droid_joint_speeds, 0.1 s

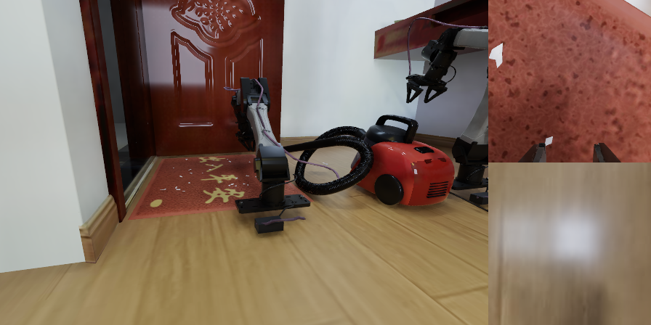R joints -12 74 91 -80 -6 -12, 271 -390 319, 47 1 -89, 2 -100 0, 90. L joints -3 143 133 -69 16 54, 527 274 94, 18 -28 -94, -86 -51 -1, 21. Camera -569 560 306, 95 -22 -24, -23 -97 0

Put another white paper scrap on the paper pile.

[0.00, 0.00, 0.00, 0.00, 0.00, 0.00, 0.00, 0.03, 0.12, 0.09, 0.02, -0.02, 0.02, 0.76]
